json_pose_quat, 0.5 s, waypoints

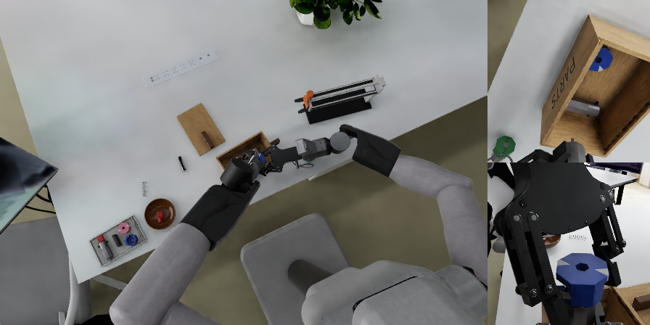R 459 38 143, 20 96 -17, 98 -20 4, 25. L 459 35 183, 26 -42 -87, 86 50 2, 51. Camera 283 172 1120, 20 -9 -98, -41 -91 0
{"right": {"position": [0.459, 0.038, 0.143], "rotation": [0.396, -0.583, -0.494, -0.510], "gripper": 0.025}, "left": {"position": [0.459, 0.035, 0.183], "rotation": [0.226, 0.483, 0.837, -0.119], "gripper": 0.051}}

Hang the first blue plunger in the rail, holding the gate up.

{"right": {"position": [0.459, 0.036, 0.141], "rotation": [0.393, -0.586, -0.493, -0.508], "gripper": 0.012}, "left": {"position": [0.459, 0.035, 0.207], "rotation": [0.226, 0.483, 0.838, -0.118], "gripper": 0.052}}
